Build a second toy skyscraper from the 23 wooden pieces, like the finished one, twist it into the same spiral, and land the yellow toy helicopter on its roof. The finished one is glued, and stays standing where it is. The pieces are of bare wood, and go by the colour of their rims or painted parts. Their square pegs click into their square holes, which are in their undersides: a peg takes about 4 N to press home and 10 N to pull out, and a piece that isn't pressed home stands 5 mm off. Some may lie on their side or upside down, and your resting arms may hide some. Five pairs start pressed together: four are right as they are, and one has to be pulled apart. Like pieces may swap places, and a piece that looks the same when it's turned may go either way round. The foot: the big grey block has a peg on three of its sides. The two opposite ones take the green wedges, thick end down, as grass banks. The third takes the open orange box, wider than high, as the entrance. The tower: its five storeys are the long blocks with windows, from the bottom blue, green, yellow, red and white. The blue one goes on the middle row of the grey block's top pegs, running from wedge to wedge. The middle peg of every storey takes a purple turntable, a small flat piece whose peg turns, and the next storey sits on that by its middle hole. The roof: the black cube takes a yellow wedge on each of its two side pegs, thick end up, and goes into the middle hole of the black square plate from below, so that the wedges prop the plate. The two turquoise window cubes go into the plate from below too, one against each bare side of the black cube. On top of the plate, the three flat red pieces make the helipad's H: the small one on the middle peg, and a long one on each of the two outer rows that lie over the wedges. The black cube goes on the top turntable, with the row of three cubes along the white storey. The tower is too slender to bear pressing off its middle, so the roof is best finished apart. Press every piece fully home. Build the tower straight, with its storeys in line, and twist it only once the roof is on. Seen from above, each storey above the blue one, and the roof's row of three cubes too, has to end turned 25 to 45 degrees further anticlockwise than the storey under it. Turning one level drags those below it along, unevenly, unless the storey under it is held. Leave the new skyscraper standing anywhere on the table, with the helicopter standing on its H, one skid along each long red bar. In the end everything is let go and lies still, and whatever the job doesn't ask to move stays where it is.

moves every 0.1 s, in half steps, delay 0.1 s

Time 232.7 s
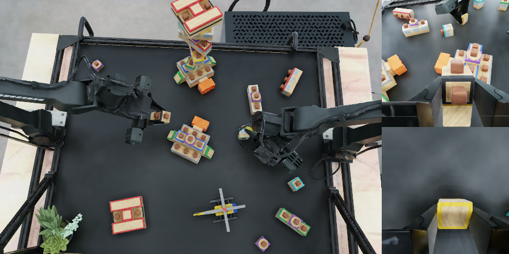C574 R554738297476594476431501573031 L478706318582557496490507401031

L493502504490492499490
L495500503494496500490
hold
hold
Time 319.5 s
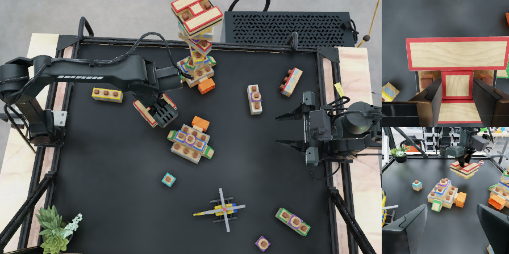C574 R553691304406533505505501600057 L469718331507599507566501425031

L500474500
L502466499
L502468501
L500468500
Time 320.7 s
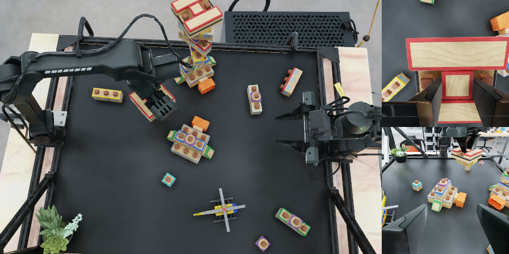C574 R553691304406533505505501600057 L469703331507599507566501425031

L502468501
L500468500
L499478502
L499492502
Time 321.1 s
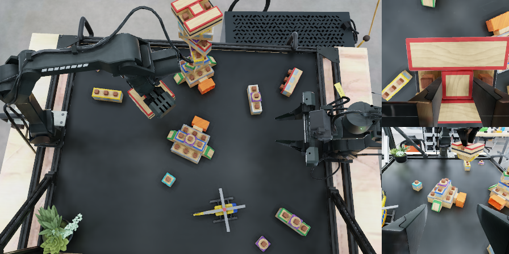C574 R553691304406533505505501600057 L469697331507599507566501425031

hold
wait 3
L504500493501498498490
L512506476500494500490
L519518451498492501490
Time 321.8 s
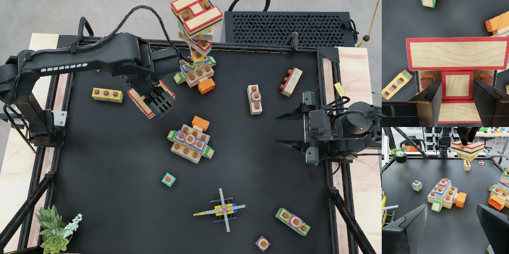C574 R553691304406533505505501600057 L469697330507599508567501426031

L525528428498488499490
L526534410498486499490
L523538396499484502490
L517540387499484502490
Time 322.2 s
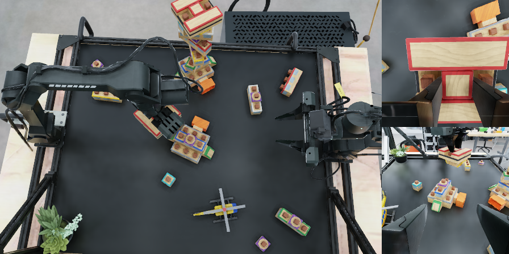C574 R553691304406533505505501600057 L474702315506600507573500431031

L510542383500482500490
L501542385500484500490
L494538395500484500490
L490532411501486498490
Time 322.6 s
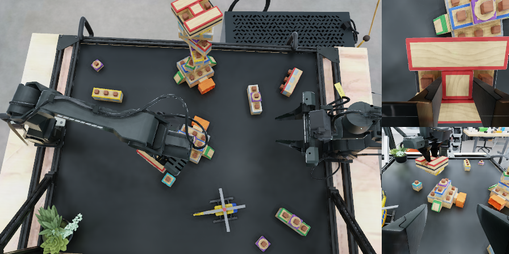C574 R553691304406533505505501600057 L475710292505599509580501440031

L489524433501490498490
L494516461
L496508484
hold
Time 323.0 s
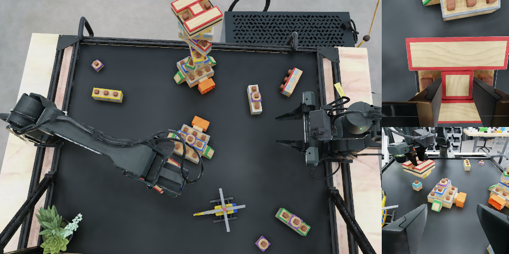C574 R553691304406533505505501600057 L473715280505599509583501445031

hold
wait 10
L499504502
L496510501
L498514501
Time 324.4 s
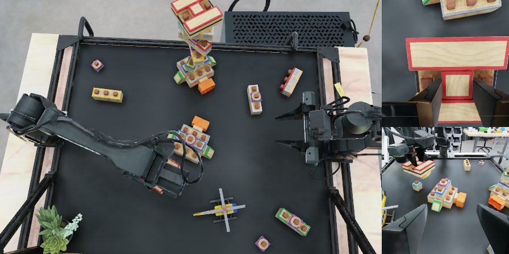C574 R553691304406533505505501600057 L473716280505599510583501445031

L500514500
L500514500
L500514500
L502512501
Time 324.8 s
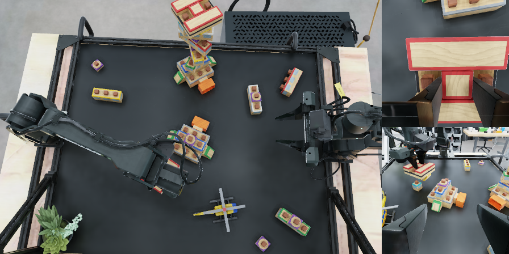C574 R553691304406533505505501600057 L473718280506599510583501445031

L500512500
L500510500
L502510501
L502510499
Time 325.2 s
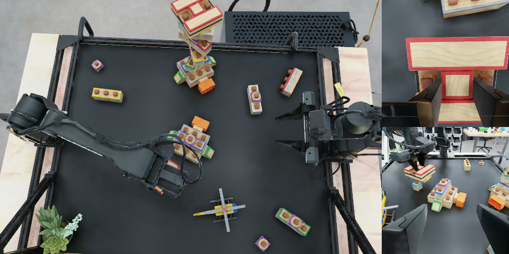C574 R553691304406533505505501600057 L473720280506599510583501445031

L500510500
L500510500
L498510499
L498510499
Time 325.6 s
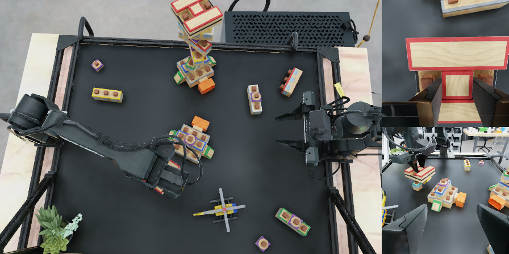C574 R553691304406533505505501600057 L473722280506599510583501445031

L498512499
L501510498
L500506500
hold
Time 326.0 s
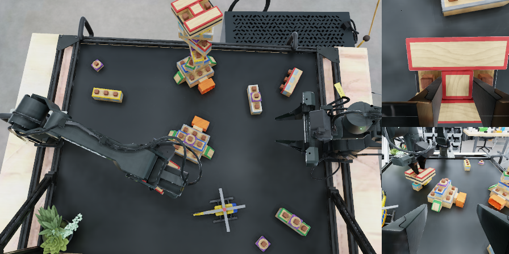C574 R553691304406533505505501600057 L473724280505599510583501445031

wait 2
L502502499
L505504497
L505506497
L504504499
L502504501
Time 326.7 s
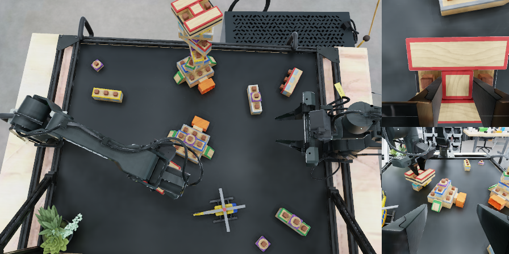C574 R553691304406533505505501600057 L473725280505599510583501445031

L500506500
L498508499
L499508502
L501508502
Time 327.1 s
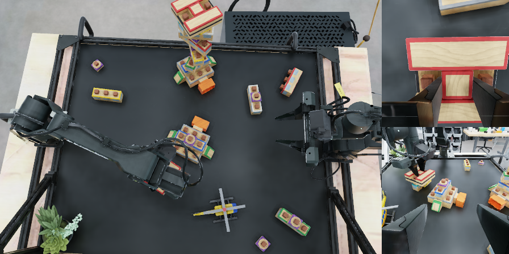C574 R553691304406533505505501600057 L473726280506599510583501445031

L500508500
L500506500
hold
hold
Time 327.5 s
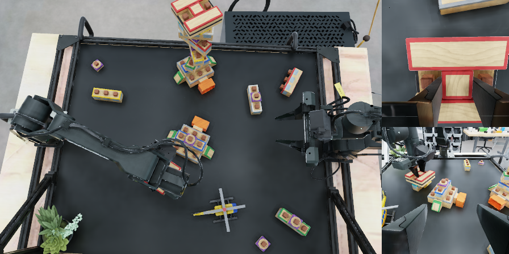C574 R553691304406533505505501600057 L474727280506599510583500445031

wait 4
L500504500
L499510502
L498510499
L498510499
L498510499
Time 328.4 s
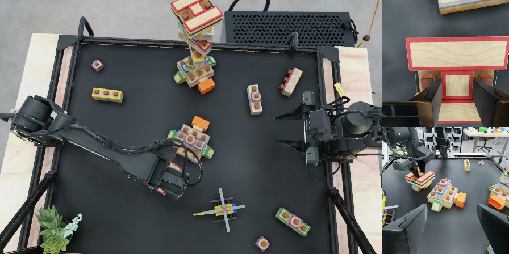C574 R553691304406533505505501600057 L474728280506599510583500445031

L498512499
L498510501
L496510501
L498502499
